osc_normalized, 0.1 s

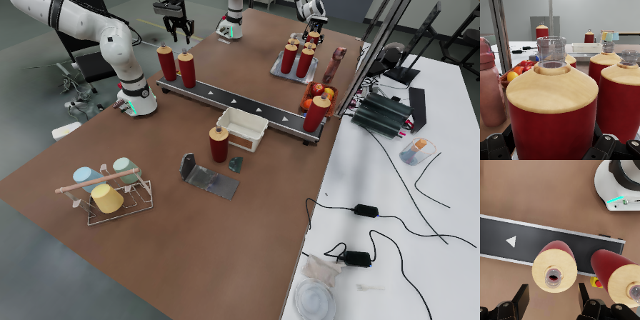R 131 -293 306, 1 0 -100, -97 -24 -1, 60. L 644 465 142, 12 -96 -25, -99 -12 0, 78. Camera 835 -1113 772, -22 55 -81, 89 45 6

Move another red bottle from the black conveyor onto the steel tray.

[0.000, 0.000, 0.000, 0.000, 0.000, 0.000, -0.36, -0.002, -0.002, -0.018, 0.000, 0.000, 0.000, 0.14]
